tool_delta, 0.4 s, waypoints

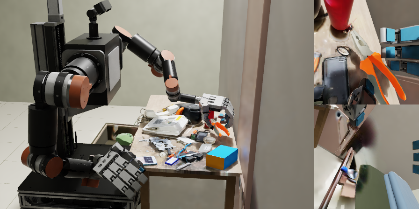R -69 752 1249, 75 66 -7, 9 1 100, 141, tips -101 -35 149, -163 -200 128, -135 -219 124, -106 -237 123. L 324 790 1830, 9 99 14, 98 -11 19, 28, tips -102 62 138, -106 126 140, -64 116 124, -31 118 106. Camera 864, 0 34 94, 100 0 0

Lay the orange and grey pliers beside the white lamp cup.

R500500500500500500499t500500500i500500500m500500500r500500500 L499507513499501499497t500500500i500500500r500500500
